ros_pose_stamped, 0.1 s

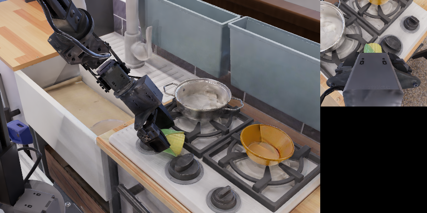R 250 47 38, 39 -46 -80, -73 -68 4, 52. Camera -59 -317 432, 52 62 -58, 77 -64 0
pose: {position: {x: 0.2500, y: 0.0470, z: 0.0384}, orientation: {x: 0.872, y: -0.372, z: 0.285, w: 0.143}}
gripper: {position: 0.0522}

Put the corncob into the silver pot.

pose: {position: {x: 0.2558, y: 0.0434, z: 0.0325}, orientation: {x: 0.868, y: -0.383, z: 0.287, w: 0.132}}
gripper: {position: 0.0530}
